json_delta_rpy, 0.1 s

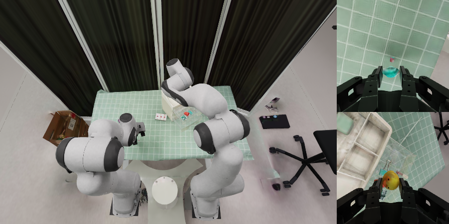R 547 -135 268, -10 -37 -92, -39 -84 38, 30. L 318 229 81, 0 0 -100, -96 -30 0, 30. Camera -153 -15 1265, 51 1 -86, 3 -100 0

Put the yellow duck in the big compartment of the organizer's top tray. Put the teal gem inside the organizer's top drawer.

{"right": {"position": {"x": 4.3, "y": 15.9, "z": 0.8}, "rotation": {"roll": -0.1, "pitch": -0.1, "yaw": -2.5}, "grip": 0.00}, "left": {"position": {"x": 2.2, "y": -7.4, "z": 5.8}, "rotation": {"roll": 0.0, "pitch": 0.1, "yaw": -4.3}, "grip": 0.00}}
